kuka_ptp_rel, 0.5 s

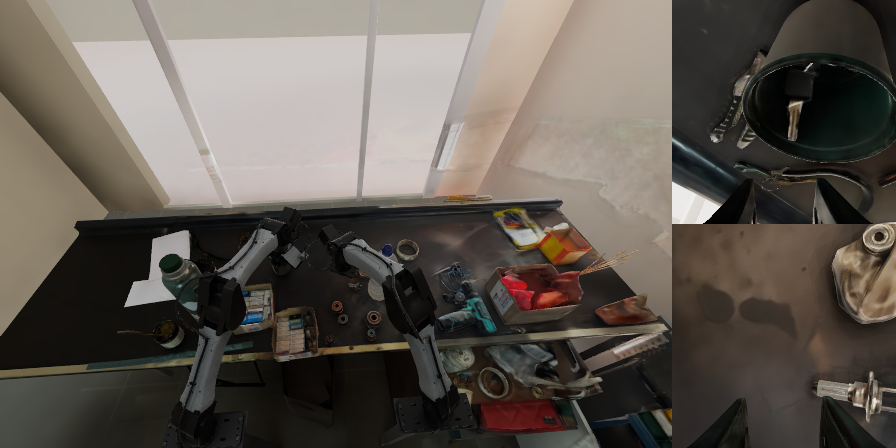R joints 30 127 106 -56 14 55, 435 -101 79, 30 -10 -95, -43 -90 -4, 34. L joints -25 140 131 -64 -24 103, 521 145 112, 43 25 -87, -78 59 -22, 29. Camera -91 -37 907, 67 -4 -74, -7 -100 0

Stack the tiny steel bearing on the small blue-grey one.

R: PTP_REL {A1 -3.73, A2 14.90, A3 25.55, A4 -13.10, A5 5.95, A6 10.19}
L: GRIP(29.8)
